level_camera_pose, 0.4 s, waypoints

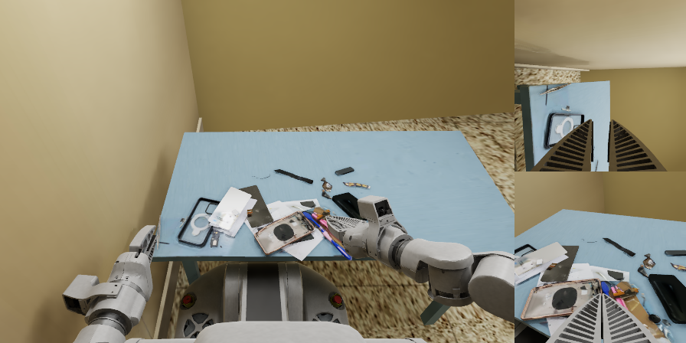R 183 690 505, -37 58 72, 91 7 41, 0. L -242 634 427, -1 34 94, 2 -94 34, 20. Camera 795, 0 71 70, 100 0 0
R546672376463558572591507541000 L439658357499534594502406534020

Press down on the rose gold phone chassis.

R536683379447550568583515554000 L440658357
